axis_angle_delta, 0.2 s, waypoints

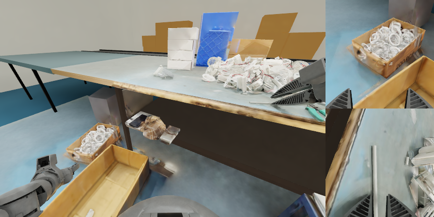R 436 -397 800, 71 5 -70, 70 -8 71, 17. L 405 497 438, 69 37 -62, 47 -88 0, 74. Base. Camera 37 25 991, 87 0 -50, 0 -100 0

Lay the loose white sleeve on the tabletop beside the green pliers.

right position: -0.8 -0.2 0.4; rotation: 0.09 0.88 -0.46 0.6; gripper: 1.8
left position: 0.0 0.0 0.0; gripper: 7.5
base: 0.0 0.0 0.0
